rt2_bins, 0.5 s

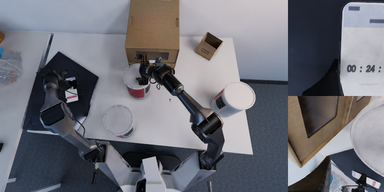R 412 83 237, 49 54 -68, -78 -9 -63, 99. L 353 509 70, 15 6 -99, 28 -96 -1, 75. Camera -1 4 958, 34 5 -94, 5 -100 -3

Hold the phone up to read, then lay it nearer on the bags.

0 128 128 129 129 127 128 0 137 113 203 166 50 121 92
